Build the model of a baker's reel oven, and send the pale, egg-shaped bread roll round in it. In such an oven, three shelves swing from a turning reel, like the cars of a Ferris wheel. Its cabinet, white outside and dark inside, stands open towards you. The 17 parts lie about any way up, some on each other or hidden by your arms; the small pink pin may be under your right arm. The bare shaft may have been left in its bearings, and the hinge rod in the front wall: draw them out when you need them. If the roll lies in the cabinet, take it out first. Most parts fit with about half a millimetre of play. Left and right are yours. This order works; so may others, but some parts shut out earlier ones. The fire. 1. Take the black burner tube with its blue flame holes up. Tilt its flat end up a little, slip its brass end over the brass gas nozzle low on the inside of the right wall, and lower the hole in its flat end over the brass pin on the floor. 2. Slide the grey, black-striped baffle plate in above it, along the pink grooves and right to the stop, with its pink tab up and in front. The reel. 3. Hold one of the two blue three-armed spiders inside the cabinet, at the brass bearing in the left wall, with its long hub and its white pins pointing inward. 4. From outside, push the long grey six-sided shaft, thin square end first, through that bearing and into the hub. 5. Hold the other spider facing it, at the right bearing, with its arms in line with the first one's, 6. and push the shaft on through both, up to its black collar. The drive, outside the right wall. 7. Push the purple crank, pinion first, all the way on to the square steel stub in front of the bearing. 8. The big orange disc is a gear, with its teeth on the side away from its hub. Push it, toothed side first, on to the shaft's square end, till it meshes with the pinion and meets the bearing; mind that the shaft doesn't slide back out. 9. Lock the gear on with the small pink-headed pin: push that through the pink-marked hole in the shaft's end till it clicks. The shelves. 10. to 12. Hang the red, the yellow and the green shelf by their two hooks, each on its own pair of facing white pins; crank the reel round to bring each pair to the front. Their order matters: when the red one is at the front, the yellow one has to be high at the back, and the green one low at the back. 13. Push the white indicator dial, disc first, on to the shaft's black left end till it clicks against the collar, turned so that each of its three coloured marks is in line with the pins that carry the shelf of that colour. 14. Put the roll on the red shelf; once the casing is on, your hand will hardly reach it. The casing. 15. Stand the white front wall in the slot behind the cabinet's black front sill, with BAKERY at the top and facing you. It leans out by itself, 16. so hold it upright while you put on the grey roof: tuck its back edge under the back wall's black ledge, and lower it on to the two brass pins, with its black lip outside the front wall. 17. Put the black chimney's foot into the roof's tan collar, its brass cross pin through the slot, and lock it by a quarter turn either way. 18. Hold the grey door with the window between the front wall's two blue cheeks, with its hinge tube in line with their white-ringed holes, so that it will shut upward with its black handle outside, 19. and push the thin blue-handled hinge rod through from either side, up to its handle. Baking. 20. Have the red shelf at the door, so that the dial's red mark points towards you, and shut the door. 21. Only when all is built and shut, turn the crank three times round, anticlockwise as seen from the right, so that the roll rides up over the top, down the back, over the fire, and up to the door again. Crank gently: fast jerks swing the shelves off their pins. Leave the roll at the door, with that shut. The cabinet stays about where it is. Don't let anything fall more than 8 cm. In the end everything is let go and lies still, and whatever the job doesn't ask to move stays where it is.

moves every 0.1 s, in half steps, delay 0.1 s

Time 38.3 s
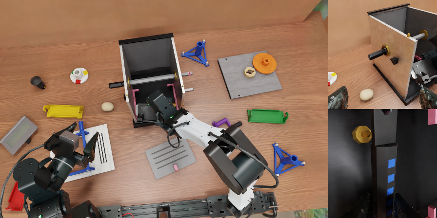C570 R489729332475581553498444583019 L442671292537524590592504461070

R500514504
R500514500
R502514498
R502510500
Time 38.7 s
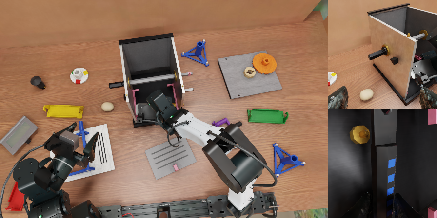C570 R489730333474580554498444583019 L442671292537524590592504461070

R502510498
R502512498
R502512498
R500512498
R502510498
R500510498
R500510498
R500510498
R500508498
R500510498
R502508496
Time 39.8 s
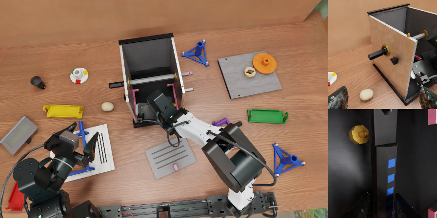C570 R489730333474580554498444583019 L442671292537524590592504461070

R502508496
R502508496
R502508496
R502508496
R502510496
R502510494
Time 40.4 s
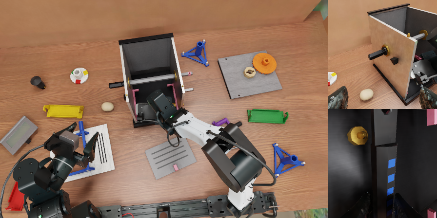C570 R489730333474580554498444582019 L442671292537524590592504461070

R504508494
R502506494
R502506494
R504506496
R504506496
R502506494
R502506494
R504506494
R502506494
R502506494
R502506496
R504508494
R507510492500500496490
R507512490
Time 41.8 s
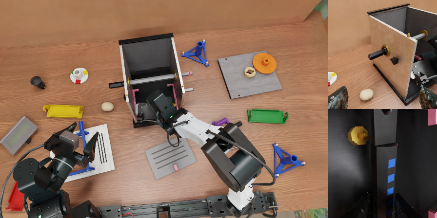C570 R489731333474580554498443582019 L442671292537524590592504461070

R509514489
R511514489
R509512489
R509512491
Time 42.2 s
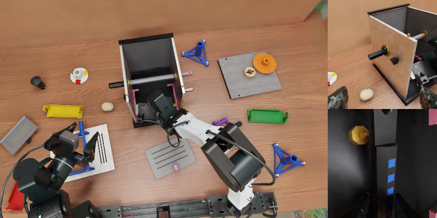C570 R489731333474580554498443582019 L442671292537524590592504461070

R509510493
R506506494
R504504498498500498490
R504502498
R502502496
R502502496
R502502496
R502502496
R502502496
R502502496
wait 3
